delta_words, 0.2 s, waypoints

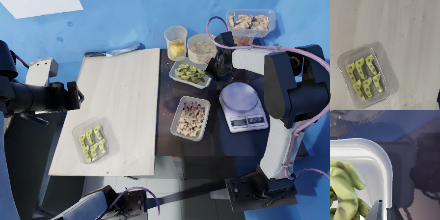R 139 651 490, -19 90 39, 85 35 -40, 3. L -324 384 240, -6 88 47, 99 1 11, 90. Camera 703, -10 89 45, 99 11 0

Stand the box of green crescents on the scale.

R right 5 up 1 near 4 tipaway 0 close 3 L right 0
